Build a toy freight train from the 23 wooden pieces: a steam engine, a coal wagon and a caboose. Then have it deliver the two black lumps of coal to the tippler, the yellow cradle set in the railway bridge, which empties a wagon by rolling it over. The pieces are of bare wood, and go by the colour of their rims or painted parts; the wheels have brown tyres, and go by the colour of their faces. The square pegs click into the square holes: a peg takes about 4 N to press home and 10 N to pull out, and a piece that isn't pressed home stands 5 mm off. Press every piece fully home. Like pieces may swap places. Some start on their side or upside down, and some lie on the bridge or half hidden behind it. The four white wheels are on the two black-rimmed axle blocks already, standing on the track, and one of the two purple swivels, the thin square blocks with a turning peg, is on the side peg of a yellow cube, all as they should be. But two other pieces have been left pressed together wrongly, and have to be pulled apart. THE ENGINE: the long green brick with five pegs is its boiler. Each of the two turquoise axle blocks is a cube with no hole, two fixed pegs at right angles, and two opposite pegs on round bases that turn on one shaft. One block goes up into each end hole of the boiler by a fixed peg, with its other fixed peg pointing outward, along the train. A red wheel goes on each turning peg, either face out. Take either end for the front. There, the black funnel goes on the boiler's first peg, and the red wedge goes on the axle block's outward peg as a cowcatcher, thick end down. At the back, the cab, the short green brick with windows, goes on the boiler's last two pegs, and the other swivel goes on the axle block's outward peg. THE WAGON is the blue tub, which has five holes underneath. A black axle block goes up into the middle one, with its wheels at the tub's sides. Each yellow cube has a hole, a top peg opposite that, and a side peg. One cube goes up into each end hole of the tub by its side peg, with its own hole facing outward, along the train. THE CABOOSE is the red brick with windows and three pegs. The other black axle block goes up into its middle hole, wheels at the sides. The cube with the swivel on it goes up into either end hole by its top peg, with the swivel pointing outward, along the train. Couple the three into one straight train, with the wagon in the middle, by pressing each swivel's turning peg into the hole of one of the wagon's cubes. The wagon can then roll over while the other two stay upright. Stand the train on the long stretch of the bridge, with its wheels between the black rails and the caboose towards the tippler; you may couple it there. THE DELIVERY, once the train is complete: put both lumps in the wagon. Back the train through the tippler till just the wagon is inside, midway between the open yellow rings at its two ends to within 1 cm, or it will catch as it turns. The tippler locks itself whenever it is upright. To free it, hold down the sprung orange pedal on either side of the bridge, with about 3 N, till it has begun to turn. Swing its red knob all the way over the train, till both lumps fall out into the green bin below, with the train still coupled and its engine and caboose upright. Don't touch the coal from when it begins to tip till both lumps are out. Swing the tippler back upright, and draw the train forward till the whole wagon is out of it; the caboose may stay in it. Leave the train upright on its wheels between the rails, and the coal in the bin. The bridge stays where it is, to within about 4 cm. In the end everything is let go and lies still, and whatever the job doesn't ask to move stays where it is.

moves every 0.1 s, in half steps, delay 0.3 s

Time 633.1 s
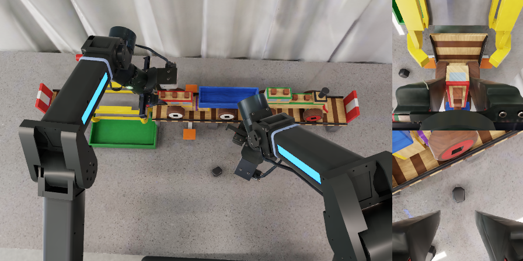C571 R539692308509597522590501456046 L477680335552586500501499600031

R504508502
R505504503
R506502501
R506502501
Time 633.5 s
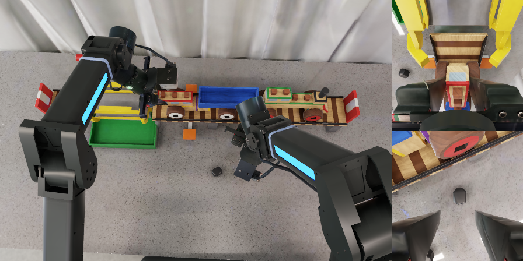C571 R538695309510597523591501459046 L477680335552586500501499600031

R506502501
R504502499
hold
hold
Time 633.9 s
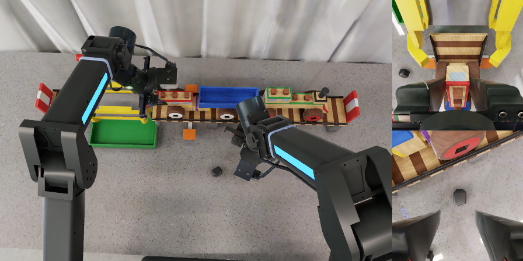C571 R539695309510597523591500459046 L477680335552586500501499600031

hold
R503514503
R505528509500496500500
R506540513
R506538516
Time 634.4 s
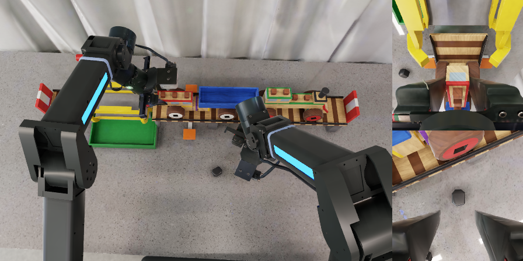C571 R539695309511597523591499459046 L477680335552586500501499600031

R502532514
R502524512
R500520510
R500516510
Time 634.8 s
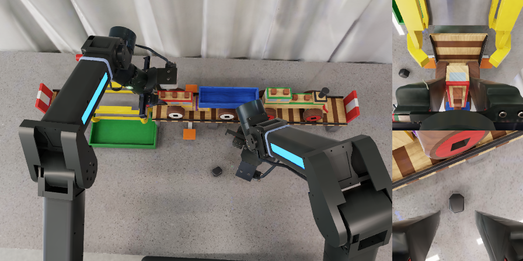C571 R540703310512597522592498461046 L477680335552586500502499600031

R500514510
R502514509
R501514507
R499514506
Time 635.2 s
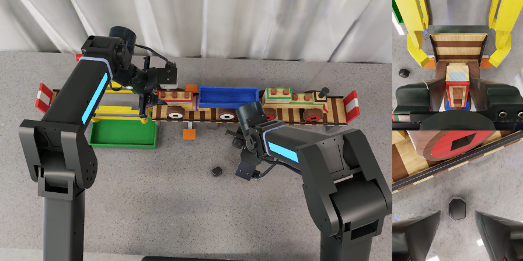C571 R541707311512597523592498461046 L477680335552586500502499600031

R499510506
R500506503
R500502503
R500500503501500502460
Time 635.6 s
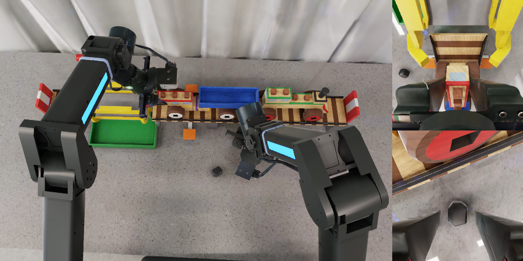C571 R541709312512597523592498461046 L477680335552586500502499600031

R498500501501500502460
R498500501501500502467
R498500501501500502477
R498500501501500502477
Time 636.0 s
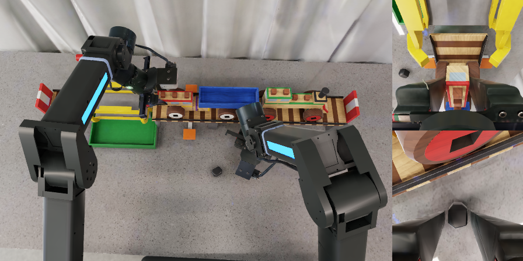C571 R541710312512597523592498461033 L477680335552586500502499600031

R498500501501500502477
hold
hold
hold
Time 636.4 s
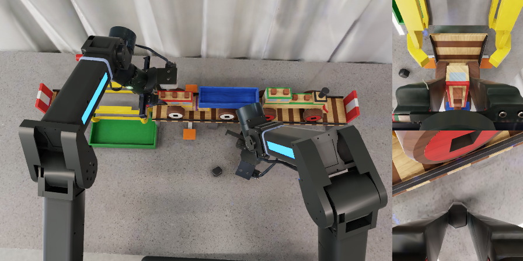C571 R541710312512596524592499461024 L477680335552586500502499600031

hold
R498476501
R500454503
R499424506
R499412506
R501396502
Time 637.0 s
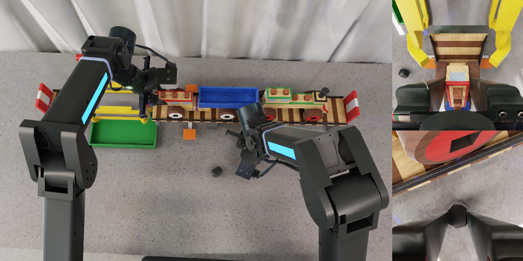C571 R541710312511596524592499461024 L477680335552586500502499600031

R502388499
R502384496497498497490
R502388493
R492410506500488497490
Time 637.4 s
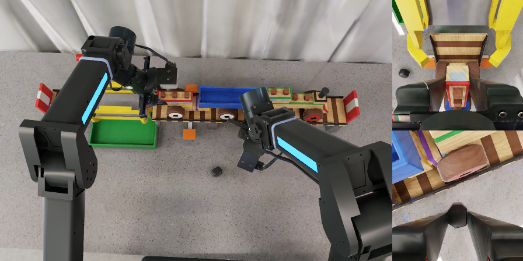C571 R540691315510596526592501461024 L477680335552586500502499600031

R484428521505480496490
R471454540509472495490
R462470555512468495490
R470486546509474495490
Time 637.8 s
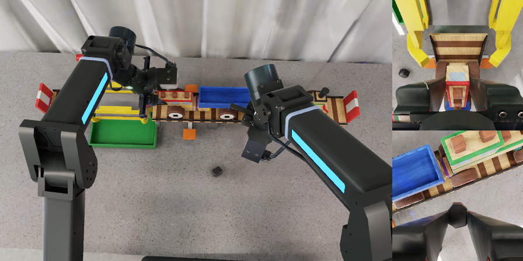C571 R539672317509596527594501465024 L477680335552586500502499600031

R469494547509474495490
R467494551511472494490
R472496541510478497490
R480510529509484495490
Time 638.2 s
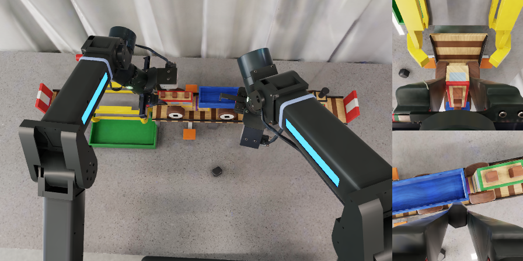C571 R533667326505594535598501481024 L477680335552586500502499600031

R484520524507488496490
R485522523506488495490
R492518515505492496490
R496516508
